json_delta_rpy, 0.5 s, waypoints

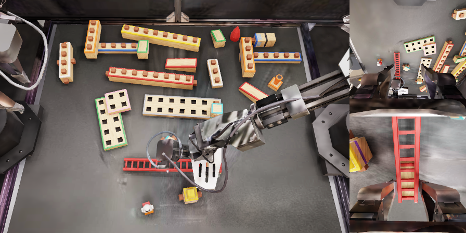R -77 -86 32, 1 -12 -99, 100 -5 1, 31. L -8 288 281, 0 -31 -95, 100 1 0, 49. Camera -254 2 729, 41 0 -91, 1 -100 0

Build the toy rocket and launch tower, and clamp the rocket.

{"right": {"position": {"x": 179.9, "y": 65.8, "z": 57.9}, "rotation": {"roll": 4.9, "pitch": 0.6, "yaw": -3.1}, "grip": 0.00}, "left": {"grip": 0.73}}
